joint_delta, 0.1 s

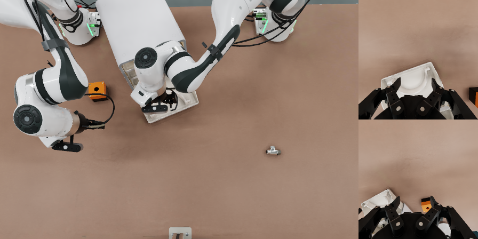R joints 12 28 5 -91 5 104 21, 577 -335 190, -27 2 -96, -10 -100 0, 90. L joints -46 52 -12 -65 12 115 -60, 474 -73 121, 1 1 -100, 4 -100 -1, 89. Camera 865 30 1038, -34 -2 -94, 0 100 -2

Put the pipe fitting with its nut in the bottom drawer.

R500500500500500500500499 L554423491359491561544501
